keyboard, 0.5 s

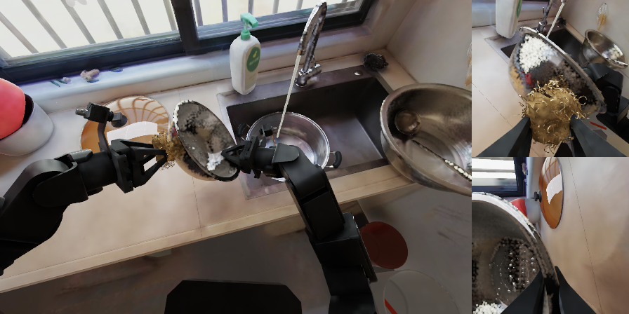R -37 486 269, -90 30 30, 28 95 -11, 10. L -157 357 203, 70 46 55, 72 -43 -55, 37. Camera 811, -2 88 47, 100 2 0

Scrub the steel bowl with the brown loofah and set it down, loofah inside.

R> r2 w1 x10 L> a6 r3 w19 k5 e3 l1 x16
